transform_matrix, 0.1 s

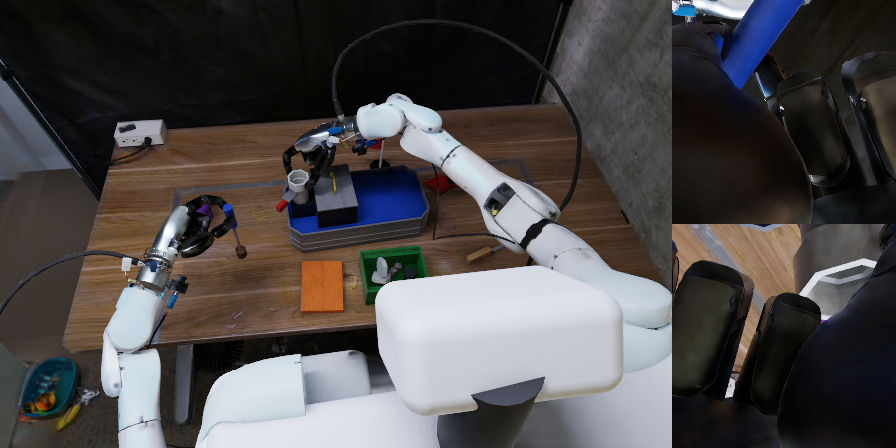R 612 137 185, -37 48 -79, -81 -59 3, 48, tips 32 -129 246, 33 -192 247, 32 -137 143, 51 -142 133, 63 -144 118. L 439 288 296, 35 -91 -24, 93 36 -2, 15, tips -38 153 232, -40 178 232, -17 148 143, 1 155 132, 19 160 122. Camera -149 142 1039, 58 -7 -81, -12 -99 0
right matrix: 0.455 -0.809 -0.373 0.612 -0.652 -0.588 0.479 0.137 -0.607 0.025 -0.795 0.185; gripper: 0.048; thumb: 0.032 -0.129 0.246; index: 0.033 -0.192 0.247; middle: 0.032 -0.137 0.143; ring: 0.051 -0.142 0.133; little: 0.063 -0.144 0.118
left matrix: -0.106 0.931 0.350 0.439 0.218 0.365 -0.905 0.288 -0.970 -0.020 -0.242 0.296; gripper: 0.015; thumb: -0.038 0.153 0.232; index: -0.040 0.178 0.232; middle: -0.017 0.148 0.143; ring: 0.001 0.155 0.132; little: 0.019 0.160 0.122

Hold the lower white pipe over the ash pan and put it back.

right matrix: 0.456 -0.810 -0.370 0.613 -0.654 -0.586 0.478 0.136 -0.604 0.024 -0.797 0.178; gripper: 0.000; index: 0.033 -0.191 0.247
left matrix: -0.106 0.931 0.350 0.439 0.218 0.365 -0.905 0.289 -0.970 -0.020 -0.242 0.296; gripper: 0.000; thumb: -0.039 0.153 0.232; index: -0.040 0.177 0.232
